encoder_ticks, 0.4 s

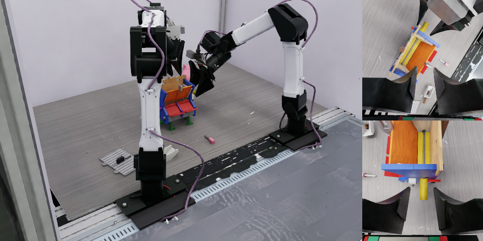R joints 15 100 64 -26 -54 -56, 332 -88 107, 6 86 -50, 100 -6 1, 47. L joints -35 107 107 -61 25 16, 311 9 215, 12 -61 -78, -85 -47 23, 35. Camera -726 720 745, 71 -50 -50, -58 -82 0
2220,3181,2780,1756,1428,1408,47,1650,3262,3262,1354,2338,2225,35

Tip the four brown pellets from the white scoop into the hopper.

2178,3148,2812,1630,1405,1313,47,1648,3259,3270,1346,2337,2223,35
